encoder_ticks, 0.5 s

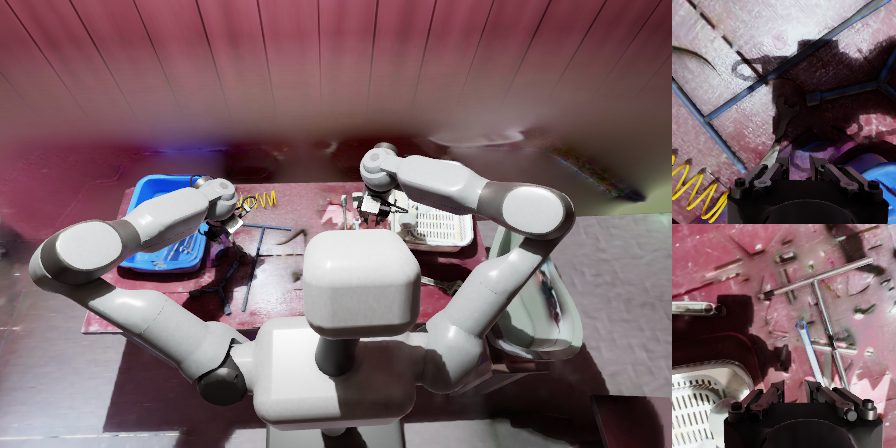R joints 82 59 -108 106 27 18 -67, 436 -138 123, 11 -4 -99, 30 95 -1, 24. L joints 88 53 -47 -114 -21 -2 55, 425 310 80, 14 14 -98, -73 69 -1, 24. Camera -178 12 1158, 51 -4 -86, -5 -100 1
2980,2724,816,3259,2350,2253,1285,24,3050,2655,1518,751,1808,2029,2668,24

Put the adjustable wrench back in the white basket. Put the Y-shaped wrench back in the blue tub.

3135,2638,691,3414,2478,1832,1250,31,2992,2625,1546,672,1681,2298,2714,25
